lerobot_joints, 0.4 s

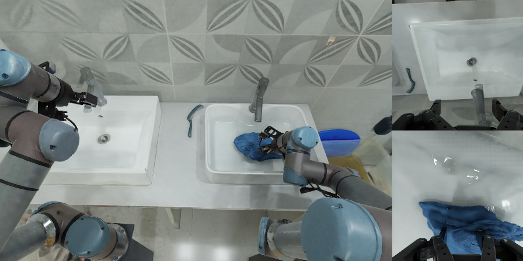R joints 78 -98 146 -157 -79 -26, 417 -275 87, 38 11 -92, -29 96 0, 54. L joints 72 -126 112 -102 -80 -15, 375 439 409, 47 2 -88, 0 100 3, 87. Camera -95 28 970, 56 3 -83, 5 -100 0
{"right_j1.pos": 78.4, "right_j2.pos": -98.3, "right_j3.pos": 145.7, "right_j4.pos": -157.3, "right_j5.pos": -79.4, "right_j6.pos": -25.9, "right_grip.pos": 62, "left_j1.pos": 72.0, "left_j2.pos": -126.0, "left_j3.pos": 112.3, "left_j4.pos": -102.2, "left_j5.pos": -80.3, "left_j6.pos": -14.7, "left_grip.pos": 100}

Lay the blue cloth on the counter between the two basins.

{"right_j1.pos": 79.3, "right_j2.pos": -98.8, "right_j3.pos": 145.8, "right_j4.pos": -157.2, "right_j5.pos": -79.7, "right_j6.pos": -25.0, "right_grip.pos": 61, "left_j1.pos": 72.0, "left_j2.pos": -126.0, "left_j3.pos": 112.3, "left_j4.pos": -102.2, "left_j5.pos": -80.3, "left_j6.pos": -14.7, "left_grip.pos": 100}
